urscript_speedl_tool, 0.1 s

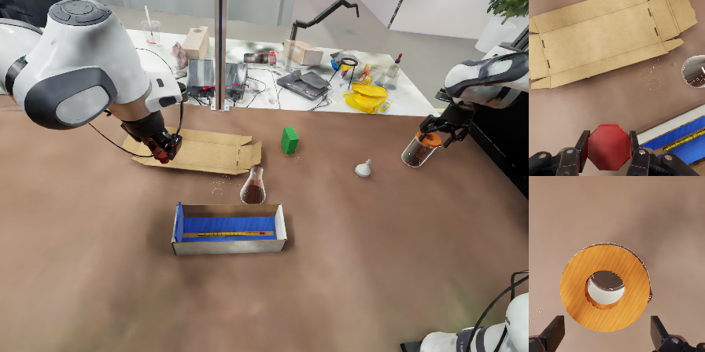R 710 585 719, 0 100 -1, 97 0 -24, 87. L -191 489 462, 8 97 24, 94 0 -33, 44. Camera 717, 10 76 64, 99 -13 0

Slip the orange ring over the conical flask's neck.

speedl(in_tool([0.000, 0.000, 0.000, 0.00, 0.00, 0.00]), a=5) # right
rq_move(0) # right
speedl(in_tool([0.000, 0.000, 0.000, 0.00, 0.00, 0.00]), a=5) # left
rq_move(242) # left
